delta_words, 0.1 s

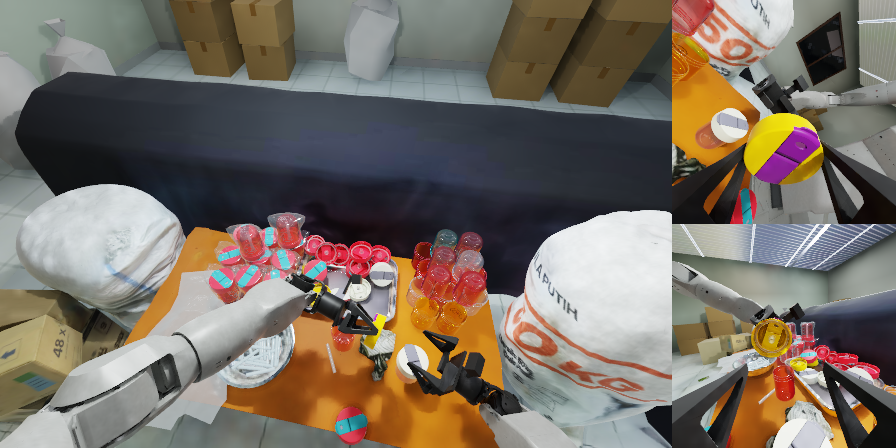R 198 740 249, -80 -23 55, 54 9 84, 89. L 88 721 292, 88 8 -46, -17 -86 -48, 80. Base. Camera 965, 0 75 66, 100 0 0

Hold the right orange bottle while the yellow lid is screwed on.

R right 30 down 3 away 14 tipnear 1 cw 4 tipright 2 open 1 L left 2 down 1 near 1 tipaway 5 cw 2 tipleft 1 close 41 B500500500
